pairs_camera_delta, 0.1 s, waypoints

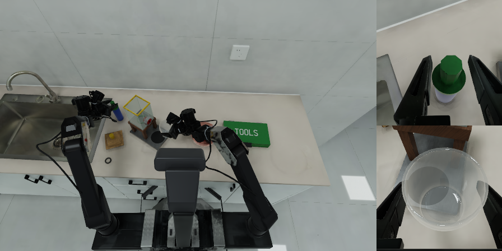R -116 12 1018, -82 -3 57, 38 -78 50, 70. L -410 -121 1046, 42 -46 78, 89 40 -24, 40. Camera 981, 1 -52 -85

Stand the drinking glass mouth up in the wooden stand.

R: position x=-18 y=+14 z=-6 rotation rx=+0.0 ry=-1.2 rz=-2.1 grip=-41 | L: position x=+0 y=+0 z=+0 grip=+1
